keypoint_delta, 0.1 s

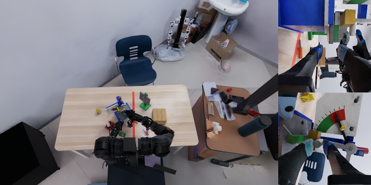R -124 1203 510, -85 22 48, -19 -98 10, 17. L -141 1260 461, 48 0 88, 0 -100 0, 28. Camera 1368, 0 87 50, 100 0 0

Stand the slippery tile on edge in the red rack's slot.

R505499503500492501503509499 L500500500500505500500496500
